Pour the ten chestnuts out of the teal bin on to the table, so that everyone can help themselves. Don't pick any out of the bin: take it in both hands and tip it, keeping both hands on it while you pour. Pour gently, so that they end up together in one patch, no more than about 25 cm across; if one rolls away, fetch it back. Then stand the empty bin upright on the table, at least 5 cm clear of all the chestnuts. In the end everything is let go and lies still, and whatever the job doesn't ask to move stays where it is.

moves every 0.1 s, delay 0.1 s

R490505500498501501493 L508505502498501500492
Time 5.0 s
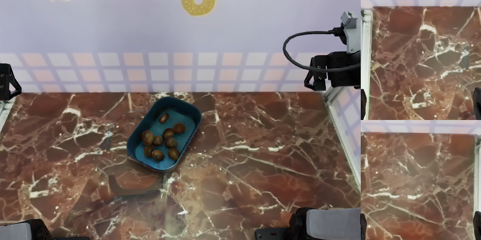C556 R585606344496588547600502506098 L408603336496587549600503503098

R480510500496502502493 L517511505496503500492
R463520500492505503489 L533522509492505500489
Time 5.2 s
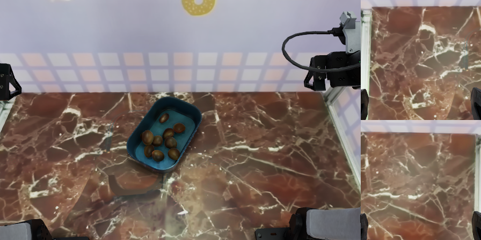C556 R583606344495588546600502506094 L410603336497587549600503501093

R452527500489509504492 L542530513489506500493
R443534500486513505489 L549537516486506500490
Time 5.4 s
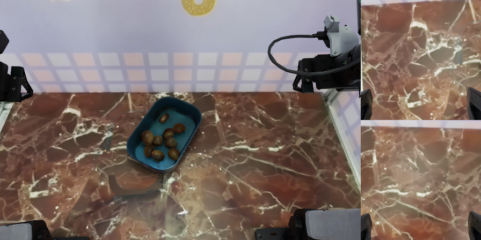C556 R575609343493590542600504507087 L416607337500590545600503495086

R441537501485517506493 L551540518485505500493
R440539501484519506489 L552542518485506500489
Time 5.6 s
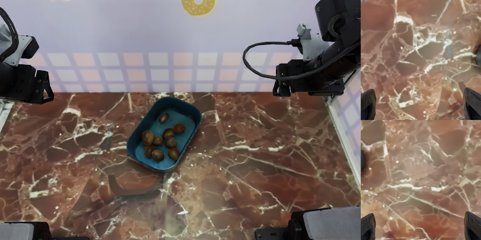C556 R564615343492594534600507505080 L426613340503593536599502487079

R439540501484520507492 L553543518484506500492
R438542501483521507489 L553544517483508500489
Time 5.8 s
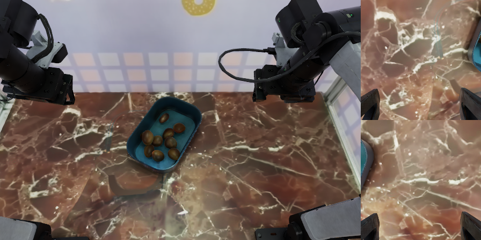C556 R554622343491596525600510498073 L435620342505596527598500481072

R437543500482521508493 L554544517483509500493
R437545499479521509489 L555541519484510499489
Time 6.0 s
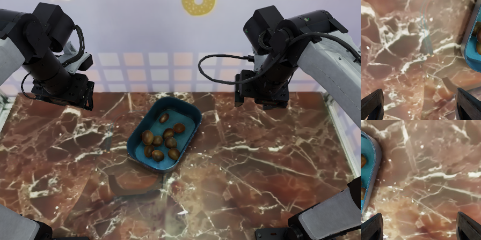C556 R544629343491598517599511489066 L443630345504599514597500475065

R435545498478520511492 L557540518483512498492
R438542498478520512489 L554540516482513497489
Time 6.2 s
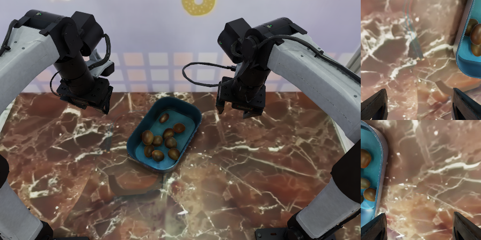C556 R534638343490599506597511479059 L452638348503600504595498469058

R440537499479519513493 L550541514481514496493
R452526499483516512489 L539532510485512495489
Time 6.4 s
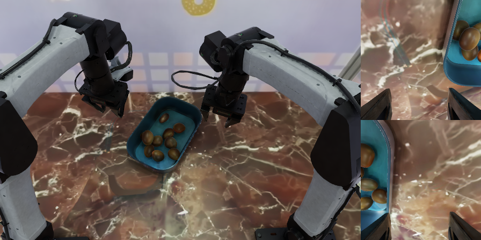C556 R525647342487599495594511469052 L460646350502600491593495463051

R461518500486513510492 L531524508489511494492
R474505500492508508500 L521509505494507495500
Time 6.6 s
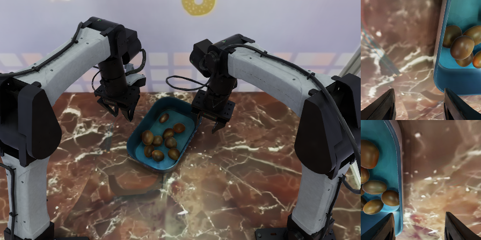C556 R519653342482597486591511460045 L465653351502598481591490459043

R482497502497505506500 L515500504499504495500
R487494502500502505500 L511497503501502496500
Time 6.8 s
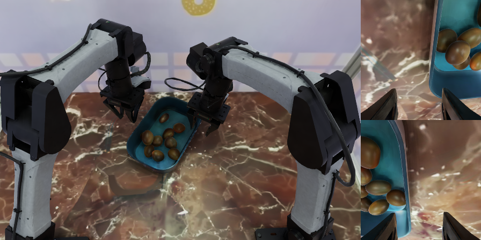C556 R517655341480596482589511455043 L467655352503597477589487456042

R489494503501501504500 L509496502501502497500
R490494503502500503500 L508496502501502497500
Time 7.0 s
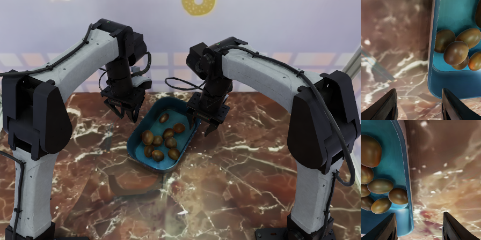C556 R516655341478596482588511454043 L467655352503597477589487456042

R491494503502500503500 L508496502501502497500
R493496503 L506498501
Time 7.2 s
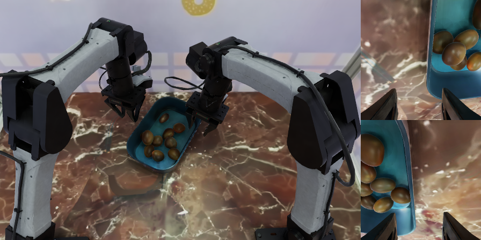C556 R515654342477596482588512454043 L468655352504598478588486455042

R496497502 L504500500
R498498501 L502501500
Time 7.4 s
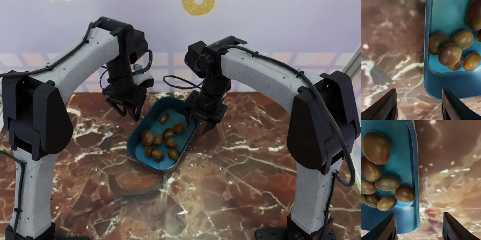C556 R514654342476596483588514454043 L469654352505598479588485454042

hold
hold
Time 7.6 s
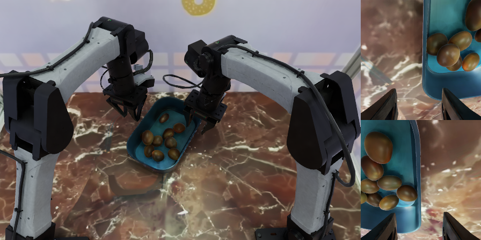C556 R514653342476596483587514454043 L469654352505597478588485454042

hold
hold
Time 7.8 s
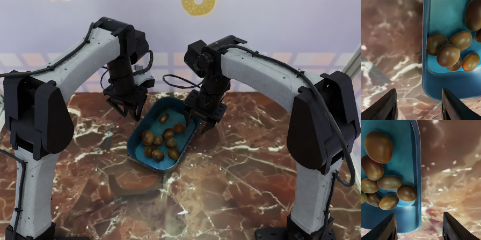C556 R513653342476596483587514454043 L469654352505597478588485454042

hold
R501505504498499501505 L507505507500500500506
R502509507497499501505 L514509514500500500506
R502518507495499502500 L515520513498500501500
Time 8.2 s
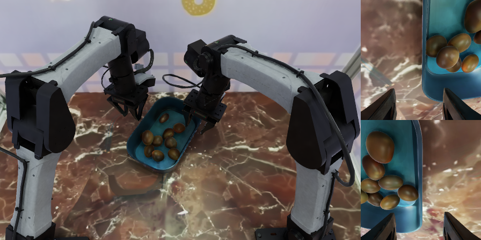C556 R513653342475595483587515454046 L471655354505597478587485454045

R502524505493499503500 L512527508495500502500
R502526505494499503500 L508528503495500503500
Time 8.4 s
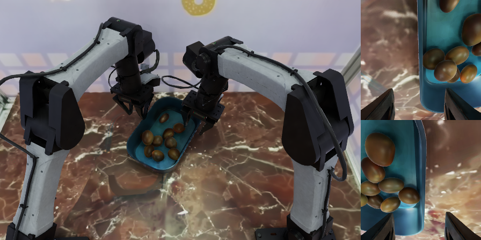C556 R512656343474595481587514454047 L473658356505597477587485453047

R502527502493498503500 L506526501497500502500
R502527499493498502500 L505524499498499501500
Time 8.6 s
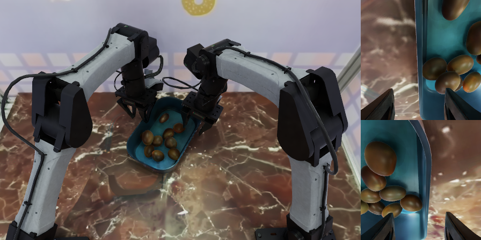C556 R512659345472594479587515453047 L474664356503596473587484453047

R503529497493498502500 L503524498498499501500
R504522496495499501500 L499521495496499503500
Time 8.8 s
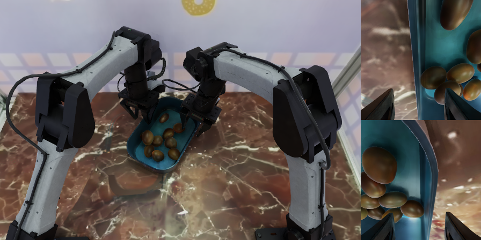C556 R511663346471593477587515454047 L476666357503597474586484452047

R507515494495499500500 L498515494496499503500
R507509494496499500500 L498510495498498502500
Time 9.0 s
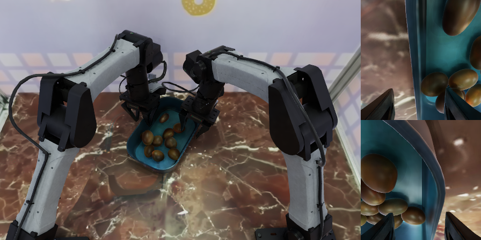C556 R510665346470592475587516454047 L476669357503596473586484452047

R508509495497499499500 L498506497
R508509495497499499500 L497505496
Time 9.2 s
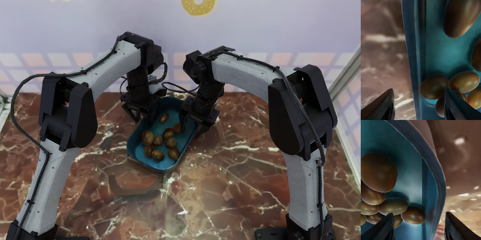C556 R510665346470592475587516454047 L476670357502596472586484452047

R508509495497499499500 L497503496
R507507496497500499500 L498501498
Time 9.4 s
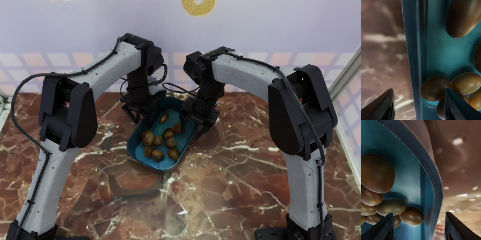C556 R511666345470592474587516454047 L476671356502596471587484453047

R504505497 L499498499
R502503498 L500497501
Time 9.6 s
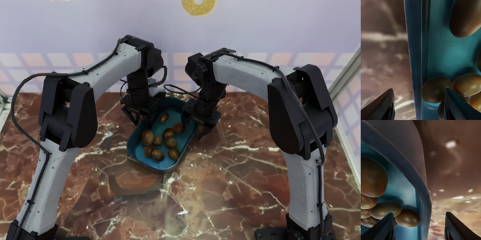C556 R512667345470592473587515454047 L476671355501596470587484453047

L499497501
L500496501
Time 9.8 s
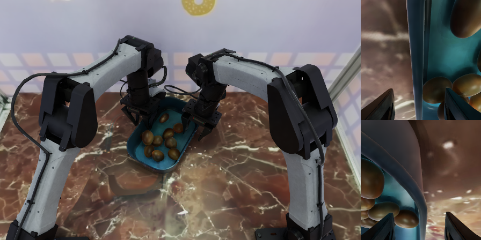C556 R512667345471592472587514454047 L476672355501596470587484454047

L500496501
L500496501
L500496501
L500496501
L500497501
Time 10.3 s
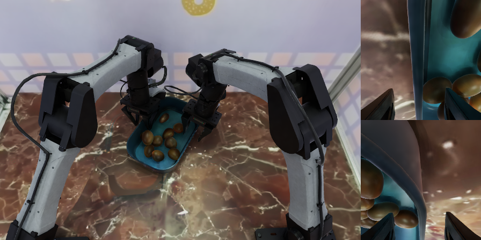C556 R512667345471591472588514454047 L476671355501596471587485454047

L500498500
hold
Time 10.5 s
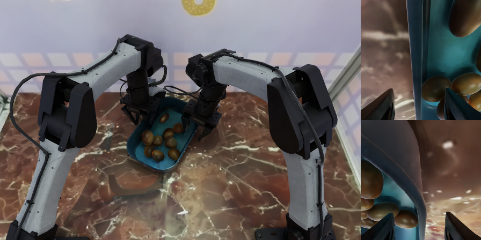C556 R512667344471591472588514454047 L476671356502596471587485454047

hold
hold
